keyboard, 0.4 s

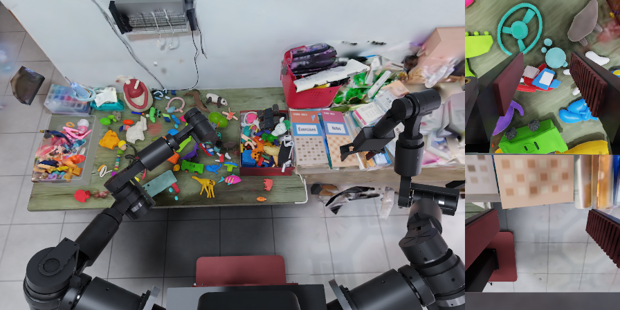R 444 1043 448, 1 100 3, 100 -1 3, 86. L -103 1179 587, 11 97 21, 82 3 -57, 49. Camera 1253, -1 91 41, 100 2 0

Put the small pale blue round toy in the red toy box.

L> d12 f26 w8 q1 x1
